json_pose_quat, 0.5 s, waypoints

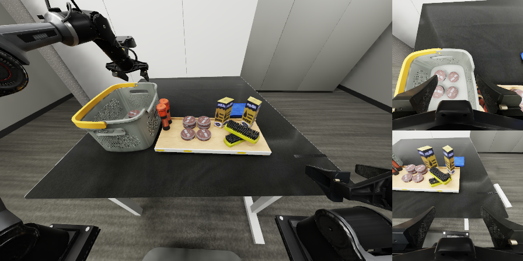R 90 -338 202, 78 -2 -63, -2 -100 1, 106. L 544 230 257, 59 -4 -81, -6 -100 0, 90. Camera -22 -24 439, 73 -2 -68, -4 -100 -1
{"right": {"position": [0.090, -0.338, 0.202], "rotation": [0.009, 0.902, -0.008, 0.431], "gripper": 0.106}, "left": {"position": [0.544, 0.230, 0.257], "rotation": [0.012, 0.950, -0.030, 0.310], "gripper": 0.090}}

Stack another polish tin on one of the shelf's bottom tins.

{"right": {"rotation": [0.010, 0.902, -0.008, 0.431]}, "left": {"position": [0.587, 0.334, 0.180], "rotation": [-0.061, 0.935, 0.182, 0.299], "gripper": 0.091}}
